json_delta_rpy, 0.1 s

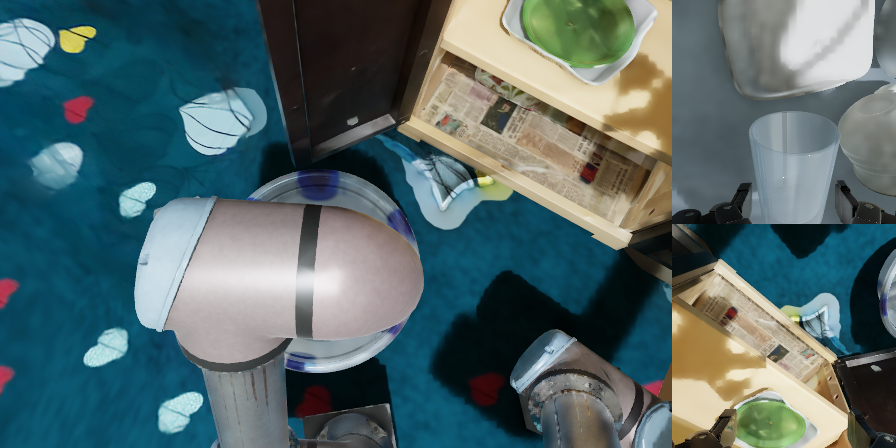R 376 -274 622, 47 3 -88, -2 100 3, 87. L 329 348 40, -27 29 -92, -95 -21 22, 69. Camera 209 219 1101, 24 -4 -97, -14 -99 0

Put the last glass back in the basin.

{"left": {"position": {"x": 4.1, "y": -2.7, "z": 13.7}, "rotation": {"roll": -0.4, "pitch": 0.1, "yaw": -1.0}, "grip": 0.79}}
